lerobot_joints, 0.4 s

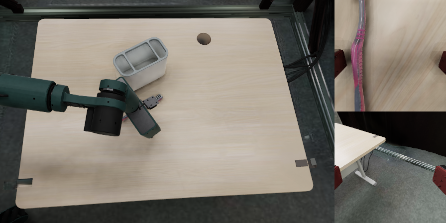R joints 96 -93 77 125 -31 -26 -156, 319 -418 179, 92 0 -38, -2 -100 -3, 86. L joints -159 -125 123 -44 19 77 -43, 526 52 20, 26 -2 -97, -8 -100 0, 86. Camera 352 -166 769, 29 24 -93, 76 -64 8
{"right_j1.pos": 95.8, "right_j2.pos": -92.6, "right_j3.pos": 76.7, "right_j4.pos": 124.8, "right_j5.pos": -30.6, "right_j6.pos": -26.0, "right_j7.pos": -155.5, "right_grip.pos": 100, "left_j1.pos": -159.0, "left_j2.pos": -125.0, "left_j3.pos": 123.3, "left_j4.pos": -44.2, "left_j5.pos": 19.3, "left_j6.pos": 76.7, "left_j7.pos": -43.2, "left_grip.pos": 100}

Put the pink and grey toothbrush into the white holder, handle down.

{"right_j1.pos": 95.8, "right_j2.pos": -92.6, "right_j3.pos": 76.7, "right_j4.pos": 124.8, "right_j5.pos": -30.6, "right_j6.pos": -26.0, "right_j7.pos": -155.5, "right_grip.pos": 100, "left_j1.pos": -159.2, "left_j2.pos": -124.9, "left_j3.pos": 123.0, "left_j4.pos": -43.2, "left_j5.pos": 19.0, "left_j6.pos": 75.8, "left_j7.pos": -43.2, "left_grip.pos": 100}
